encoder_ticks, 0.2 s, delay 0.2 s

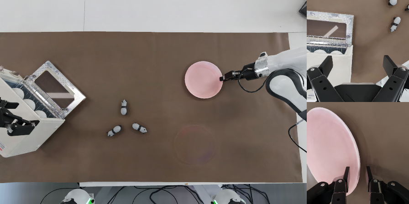R joints 119 -61 -112 -95 -22 120 2, 658 -371 35, -4 58 -81, 7 -81 -58, 30. L joints 1 -21 -3 -116 -7 99 41, 467 396 346, 6 -8 -99, -62 -78 2, 88. Camera 448 -7 879, 11 0 -99, 0 -100 0
3406,1354,778,962,1793,3414,2076,30,2060,1814,2008,732,1971,3179,2512,88

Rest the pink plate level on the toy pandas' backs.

3421,1340,766,970,1791,3425,2081,29,2060,1814,2008,731,1971,3181,2512,88
